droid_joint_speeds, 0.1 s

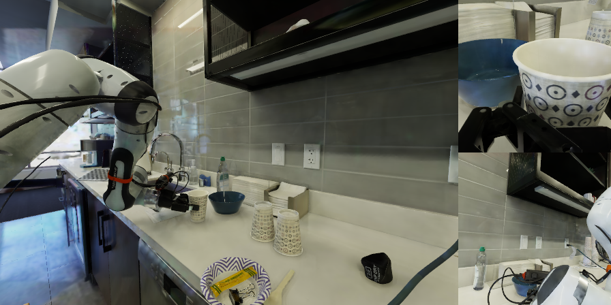R joints -4 40 46 -122 -108 79 -31, 588 145 66, 68 -71 -18, -72 -69 0, 75. Camera 118 -462 346, 73 68 -8, 68 -73 0

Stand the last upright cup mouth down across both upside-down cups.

[-0.07, -0.17, 0.09, -0.07, 0.06, 0.05, -0.08, 0.09]
